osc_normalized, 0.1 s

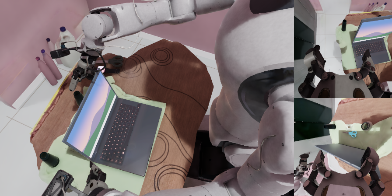R 576 1 235, 33 51 -79, -7 -82 -56, 120. L 445 346 268, 73 -25 -64, -27 -96 7, 118. Camera 235 397 905, 9 -50 -86, -98 -18 0

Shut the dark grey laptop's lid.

[-0.080, 0.005, 0.017, 0.004, -0.030, -0.021, -0.99, -0.009, -0.005, -0.027, -0.023, 0.046, -0.011, -0.71]
